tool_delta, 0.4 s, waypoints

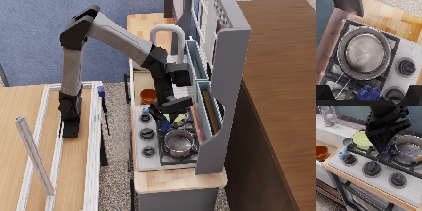R 16 850 803, 16 92 -36, -90 -1 -43, 41. Camera 899, -1 69 72, 100 1 0

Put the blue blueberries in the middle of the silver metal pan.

R517504456501501500459
